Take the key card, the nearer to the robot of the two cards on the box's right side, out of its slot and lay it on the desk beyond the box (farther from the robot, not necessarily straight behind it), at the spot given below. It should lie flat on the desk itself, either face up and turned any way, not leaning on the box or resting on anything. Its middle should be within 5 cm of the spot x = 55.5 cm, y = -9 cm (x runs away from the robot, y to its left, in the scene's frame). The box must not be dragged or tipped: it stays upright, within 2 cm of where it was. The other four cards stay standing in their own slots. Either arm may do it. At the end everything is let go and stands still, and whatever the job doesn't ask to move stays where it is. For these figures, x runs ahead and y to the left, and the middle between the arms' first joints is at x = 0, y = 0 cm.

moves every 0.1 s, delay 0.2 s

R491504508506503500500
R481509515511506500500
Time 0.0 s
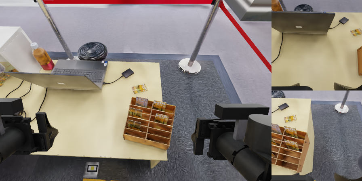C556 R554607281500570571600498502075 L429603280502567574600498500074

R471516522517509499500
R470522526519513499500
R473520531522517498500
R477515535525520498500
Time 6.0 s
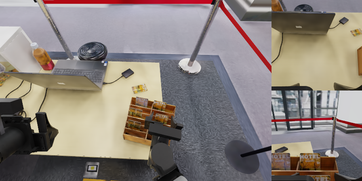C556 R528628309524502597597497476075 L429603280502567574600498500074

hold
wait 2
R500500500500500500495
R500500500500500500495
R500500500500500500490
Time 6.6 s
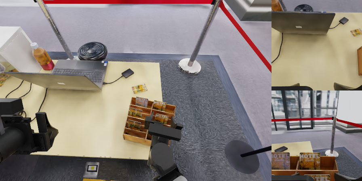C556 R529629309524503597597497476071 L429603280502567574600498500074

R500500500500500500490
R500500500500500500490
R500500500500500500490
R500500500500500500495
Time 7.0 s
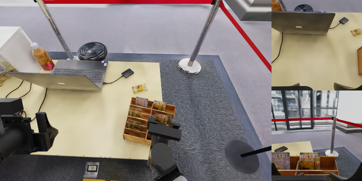C556 R529629309524503597597497476056 L429603280502567574600498500074

R500500500500500500490
R500500500500500500495
R500500500500500500495
R500489501500500500495
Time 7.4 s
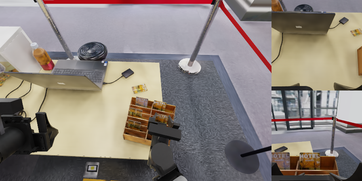C556 R529629309524503597597497476051 L429603280502567574600498500074

R501477503500500500505
R501465504
R500454505
R499447507
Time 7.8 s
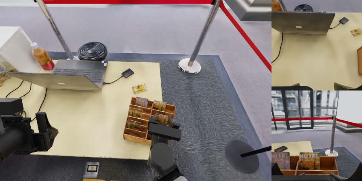C556 R529628309524504597597495476051 L429603280502567574600498500074

R500448506
R502454505
R503457504
R503468503
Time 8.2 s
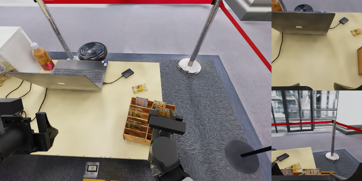C556 R528615311524501597597498476051 L429603280502567574600498500074

R502478501
R501487500
R501489500
R501486500
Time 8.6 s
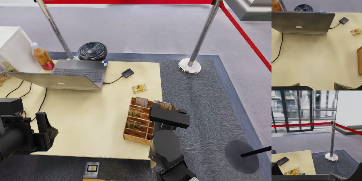C556 R528608312525503597597497475051 L429603280502567574600498500074

R501484501
R500483501
R499485501
R498492501
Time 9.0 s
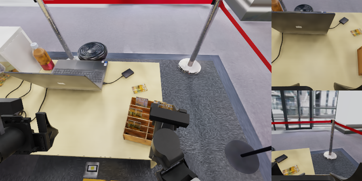C556 R529607312526504597597495475051 L429603280502567574600498500074

R498500501
R498503501
R499503500
R499502500
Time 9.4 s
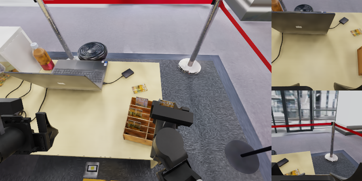C556 R529605312525502597597497476051 L429603280502567574600498500074

R499502500
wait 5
R499492514496499501500
R498483528493498501500
R496477544490497503500
R495484551485496504500
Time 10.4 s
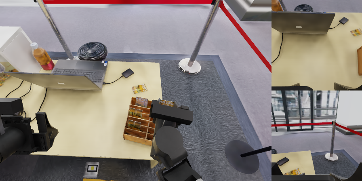C556 R529603314524504597597496476051 L429603280502567574600498500074

R492512554477494503500
R490535555471492503500
R489561550466491503500
R489575544464491503500
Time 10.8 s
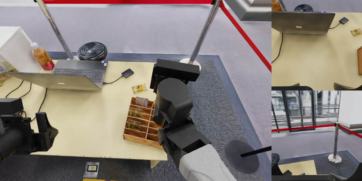C556 R528587332521509597598500478051 L429603280502567574600498500074

R489586533464491503500
R489590526465492503500
R490594514466492504500
R490594507467492504500
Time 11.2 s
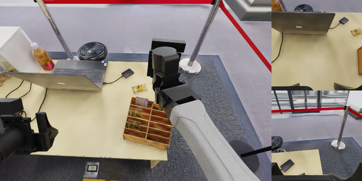C556 R526601350514534593599497487051 L429603280502567574600498500074

R491593496468492504500
R491589491470492503500
R493583484473493503500
R495576481475495502500
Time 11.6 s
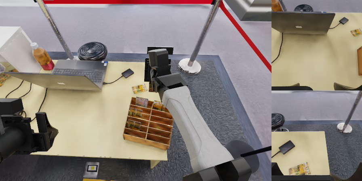C556 R523627356505561579600496497051 L429603280502567574600498500074

R498567480478497501500
R499557483482498501500
R501548484485499501500
R501542487488500501500
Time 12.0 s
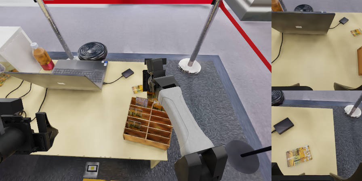C556 R521644352501574567600497503051 L429603280502567574600498500074

R501535491491500501500
R501530494493501501500
R502524495494501501500
R502521496495501501500
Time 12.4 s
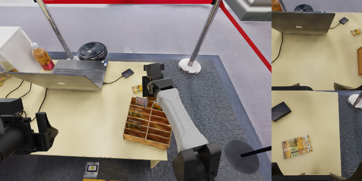C556 R521652349499580560600497505051 L429603280502567574600498500074

R502518497496502501500
R502517498496502500500
R502517498496502500500
R502517498497502500500
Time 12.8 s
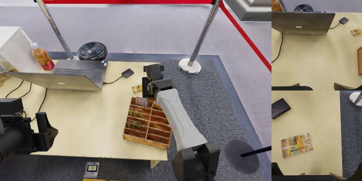C556 R521654348499581558600498505051 L429603280502567574600498500074

R503517495496501500500
R503513496497501500500
R501507499
R500504500
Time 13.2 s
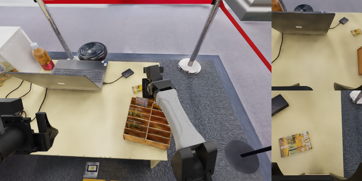C556 R521656348499583556600497505051 L429603280502567574600498500074

R499504500
hold
R498498503
R498497503
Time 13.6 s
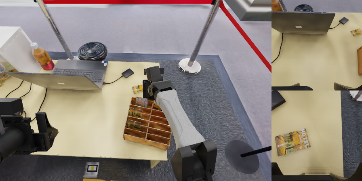C556 R522658347500584555600497504051 L429603280502567574600498500074

R498497503
R499497503
R499498502
R499498501
R499498500
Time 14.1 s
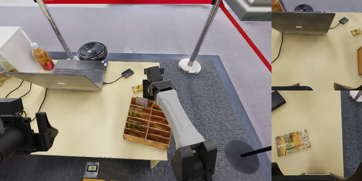C556 R522658347500583555600498504051 L429603280502567574600498500074

R499496500
R499495501
R499495501
R499495501500500500514
R499496501500500500513
R500496500500500500510
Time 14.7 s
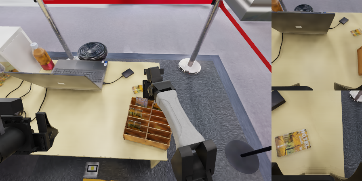C556 R522659348500583555600498504052 L429603280502567574600498500074

R501504496
R501507494497500499500
R501507494497500499500
R501507494497500499500
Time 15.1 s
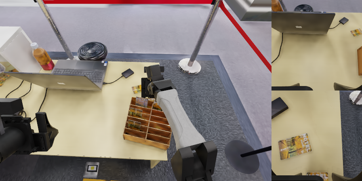C556 R521656349499582558600498504064 L429603280502567574600498500074

R502506495
R501491501502501500500
R501476508507501500500
R502454512512502500500
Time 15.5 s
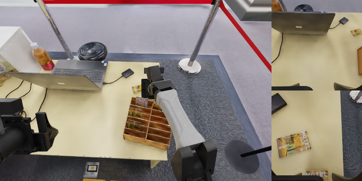C556 R521658348500583556600498504064 L429603280502567574600498500074

R501431516517502500500
R502407515522502501500
R503389515525502501500
R505385503522502501506
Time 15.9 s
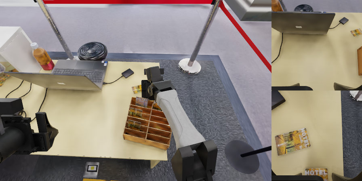C556 R522657347500583555600498504064 L429603280502567574600498500074

R505390494519502500506
R505406478512502499506
R506423465505502498500
R505445457499502497500
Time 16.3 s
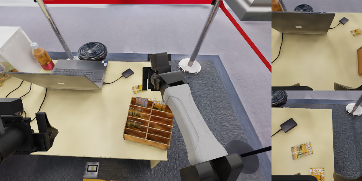C556 R522629347498574568600500503071 L429603280502567574600498500074

R505460453496502497500
R506474464497502497500
R506480478499503498500
R506480492503503499500
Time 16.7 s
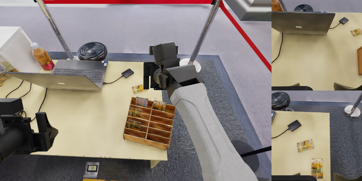C556 R522616336498575566600499504072 L429603280502567574600498500074

R505480496504503499500
R505479498505502499500
R505479498505502499500
R504479498505502499500
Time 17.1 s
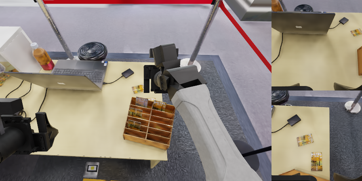C556 R523616332498577563600499504072 L429603280502567574600498500074

R503481499504502499500
R502488500503501499500
R500496501
R498499501
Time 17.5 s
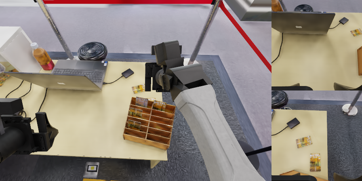C556 R524611332500575566600498502072 L429603280502567574600498500074

R498499501
R498499501
hold
hold
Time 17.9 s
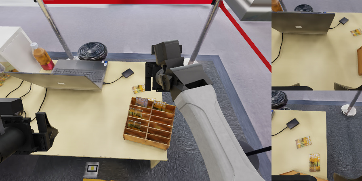C556 R524611331501575566600497502072 L429603280502567574600498500074

hold
hold
hold
hold
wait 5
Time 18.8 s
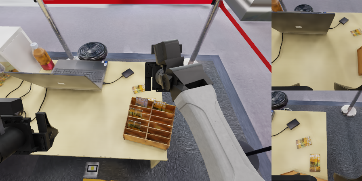C556 R524611332501575567600497502072 L429603280502567574600498500074

hold
hold
hold
hold
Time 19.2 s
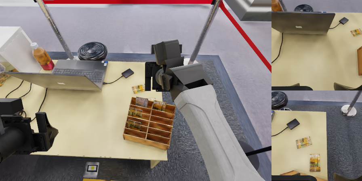C556 R524611332501575567600497502072 L429603280502567574600498500074

hold
hold
hold
hold
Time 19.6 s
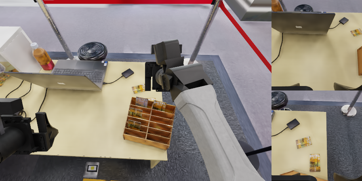C556 R524611332501575567600497502072 L429603280502567574600498500074

hold
hold
hold
hold
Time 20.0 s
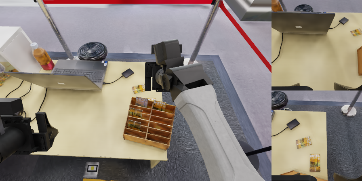C556 R524611332501575567600497502072 L429603280502567574600498500074

done
